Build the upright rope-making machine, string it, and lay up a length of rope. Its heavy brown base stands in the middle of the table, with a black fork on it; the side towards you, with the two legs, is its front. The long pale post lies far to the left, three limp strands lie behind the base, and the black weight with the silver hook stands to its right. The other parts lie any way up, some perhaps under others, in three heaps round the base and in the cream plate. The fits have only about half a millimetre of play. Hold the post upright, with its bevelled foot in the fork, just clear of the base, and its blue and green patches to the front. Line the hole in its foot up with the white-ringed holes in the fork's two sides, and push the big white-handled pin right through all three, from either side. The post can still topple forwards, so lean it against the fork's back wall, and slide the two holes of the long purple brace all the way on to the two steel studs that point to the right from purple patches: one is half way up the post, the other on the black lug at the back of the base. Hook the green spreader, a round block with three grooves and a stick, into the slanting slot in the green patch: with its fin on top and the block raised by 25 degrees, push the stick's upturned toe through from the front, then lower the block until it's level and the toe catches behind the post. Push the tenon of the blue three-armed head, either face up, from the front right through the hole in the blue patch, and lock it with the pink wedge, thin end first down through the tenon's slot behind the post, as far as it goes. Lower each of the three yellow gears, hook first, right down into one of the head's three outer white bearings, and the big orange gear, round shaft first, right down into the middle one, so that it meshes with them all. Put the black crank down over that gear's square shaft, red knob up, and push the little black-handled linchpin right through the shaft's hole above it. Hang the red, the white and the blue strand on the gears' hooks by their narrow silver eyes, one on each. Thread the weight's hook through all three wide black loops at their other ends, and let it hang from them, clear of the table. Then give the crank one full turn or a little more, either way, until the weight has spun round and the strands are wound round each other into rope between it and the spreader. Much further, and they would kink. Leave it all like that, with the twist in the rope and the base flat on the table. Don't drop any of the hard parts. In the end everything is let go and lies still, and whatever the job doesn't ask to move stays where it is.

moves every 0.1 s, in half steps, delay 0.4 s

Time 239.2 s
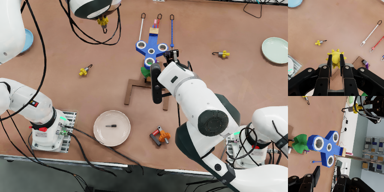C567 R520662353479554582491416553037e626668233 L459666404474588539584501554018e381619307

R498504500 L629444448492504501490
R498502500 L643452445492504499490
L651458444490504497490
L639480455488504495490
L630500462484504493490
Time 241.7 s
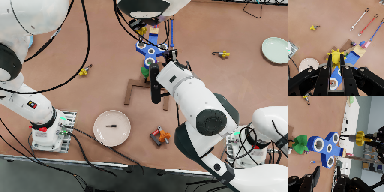C567 R520662353479554582490416553037e625668233 L497651381474588539585502553018e405622339

L506512500
L506520500502498504490
L506526502
L506530502
L506530500
L504530500
L500530500506496500490
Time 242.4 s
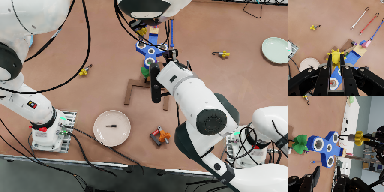C567 R520662353479554582491416553037e625668233 L497653381473588539585503553018e405622339

L496530500506494500490
L494526500506494500490
L490520501506492500490
L488516501506492498490
L488514501506492498490
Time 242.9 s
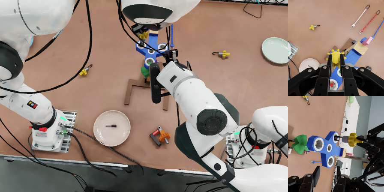C567 R520662353479554581491416553037e625668233 L499658381472588539586504551018e405622340

L486510501508494497490
L486508501508494497490
L484506499508492497490
L484502501508492499490
L484498501508492499490
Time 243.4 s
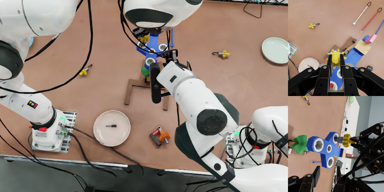C567 R520662353479554581491416553037e625668233 L500662381472588538586505551018e405622340

L486496501508492499490
L486496501508492497490
L486494501508494497490
L486494501508494499490
L488494501506496500490
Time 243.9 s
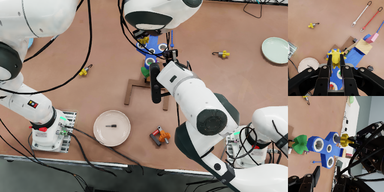C567 R520662353479554581491416553037e625668233 L499664381472588538586505551018e404621339

L492496501
hold
hold
L504504502
L504504500
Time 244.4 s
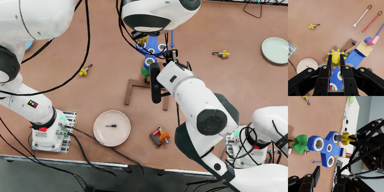C567 R520662353479554581491416553037e625668233 L498663381472587540584503554018e403621337

L504502500
L504502500
L504500500
L504500500
L504500500
L504500500
L504500500
L504500500
L504500500
L504500500
L504500500
L504500500
L504500500
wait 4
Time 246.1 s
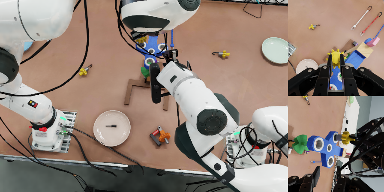C567 R520662353479554581491416553037e625668233 L497663381472587540584503554018e403621336

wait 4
L496502498
L496504496
L496506496
L496508498
L496512498
L496514498
L496516498
L496518498
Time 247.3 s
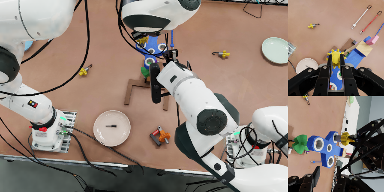C567 R520662353479554581491416553037e625668233 L498664381472588540584503554018e403621337

L496516498
L498514500
L498510500
L498510500
L500510500
L500510500
L498508500
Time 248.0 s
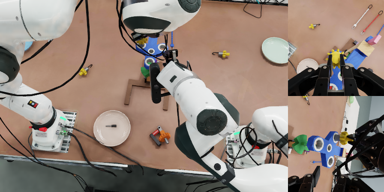C567 R520662353479554581491416553037e625668233 L498665380471587540584504553018e403621337

L496504500
L496502500
L496498500
L494496498
L494494498
L496494498
L496496498
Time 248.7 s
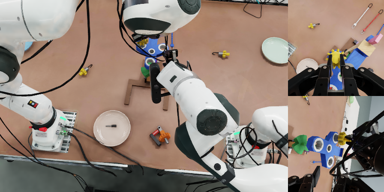C567 R520662353479554581491416553037e625668233 L498666380471587539585504553018e403621337

L496498500
hold
hold
hold
hold
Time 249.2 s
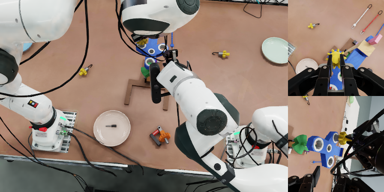C567 R520662353479554581491416553037e625668233 L498666380472587540584503554018e402620336

L500506500
L500508500
L500514500
L500516500
L500518500
L500518500
L500512500
L498512500
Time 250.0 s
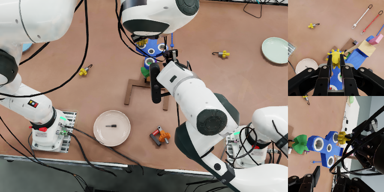C567 R520662353479554581491416553037e625668233 L498667380472587540584503554018e402620335

L498510500
L498510500
L500512500
L500510500
L500510500
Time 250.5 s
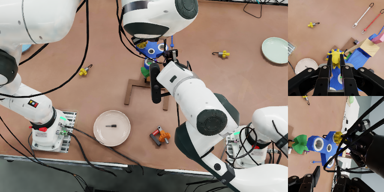C567 R520662353479554582491416553037e625668233 L498670380471587539584503554018e402620335

L500508500
L500508500
L500508500
L500508500
L500508500
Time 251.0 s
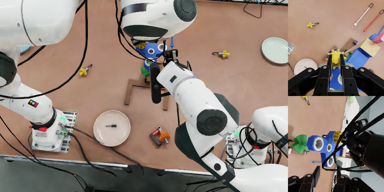C567 R520662353479554582491416553037e625668233 L497671380472587540584502554018e401620334

L500508500
L500500500
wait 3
R521492487498500502500 L500500500500500500515
R542484471496500502500 L500500500500500500515
R570480463490500505500 L504488494500500500515
R589484454486500505500 L509474489500500500506
R599488455482498505500 L515458483
R574498467486498503500 L515458483
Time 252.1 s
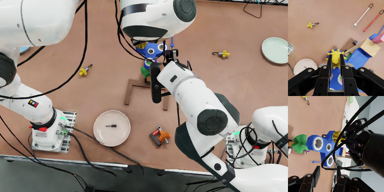C567 R521662353479554582491416553037e627668233 L497671380472587540584502554022e401620333

R573512487482498503500 L515448485
R575522507480498505500e567484508 L515442491498504500500
R587526520476500506500e567480510 L516434495
R567524516480500503500 L516446501498506500500
R562532522478498505500 L496460524492514501500
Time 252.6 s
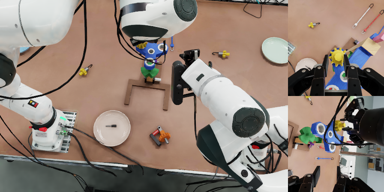C567 R536657347477559578496420559037e638670231 L497668378472587540584502554032e401620333

R554540533476498506500 L473472548488522503500
R557548546474498508500 L450476565484526503500
R540542535478496505500 L450476557490520501500
R529548540476494508500 L439478550494522500508
R517552545473492510500 L432486540494526502508
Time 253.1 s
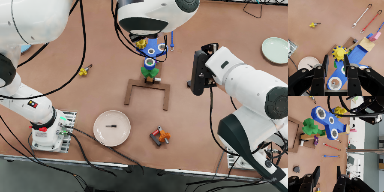C567 R549659352475565571501426568037e646668232 L497661378474589538586504551032e400620332

R514558557469492512500 L426494541490532503507
R501548544473492512500 L438494534494524502500
R493550543473492512500 L434504534492526503500
R485550541471492514500e511418549 L432514534488532503500
R482546537473492512500e511422549 L436520532488532503500
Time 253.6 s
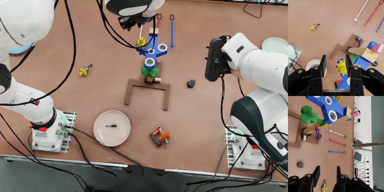C567 R561665362474571565505434575037e648665234 L487660388479593530592509538041e394618325

R477536524479492509500 L430528533486534501500
R471526510482490507500 L430536527484536501500
R466518496488490507500 L435538520484536501500
R467512490490492507500 L435546516484536503500
R469510488492492507500 L437554512484538503500
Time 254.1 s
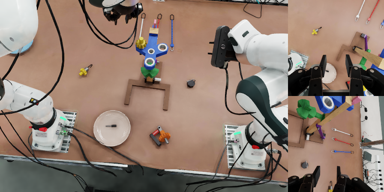C567 R565671371471576558508442581037e649658237 L476662395483595525596511525041e389618316

R469510490492492505500 L439558510484538503500
R476510494492494505500 L440564508484538501500
R482508497494496502500 L442568506484536501500
R488504501 L442570504484536501500
R494500502 L462550496490528501500
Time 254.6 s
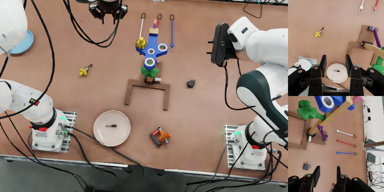C567 R564673371468578554508445583037e650654240 L462672402487598516599513503041e383619311

R498494502 L464552494490526501500
R500492500 L466554494492528501500
R500492498 L460564497490530501500
R502496498 L470550496492526501500
L468554494492526501500
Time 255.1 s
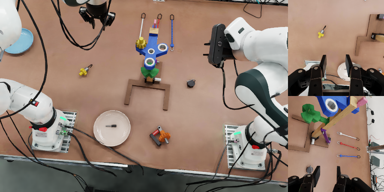C567 R562675371466579551507448585037e650652242 L451685405489599507598512487041e379619310

R504502500 L468558494490526503500
R504502500 L464568494490528503500
R504502500 L476552494492524501500
R504502500 L476556494492524501500
R504502500 L476558494492524501500
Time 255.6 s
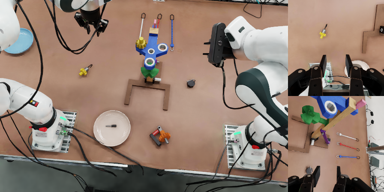C567 R561674371466579551507447585037e650651242 L443697406489599502596511476041e377619309

R504502500 L470568494492526501500
L480552493494522500500
L480558493494522502500
L480562493492522503500
L474572496492524503500
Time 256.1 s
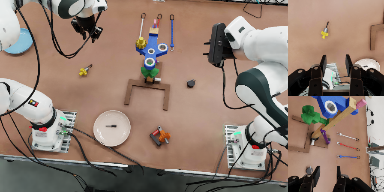C567 R561674371466579551507448585037e650651242 L435709406490599497594509466041e376619310

L482558499494522502500
L480562501492522503500
L480568503492522503500
L476580506490524505500
L484566507492520505500
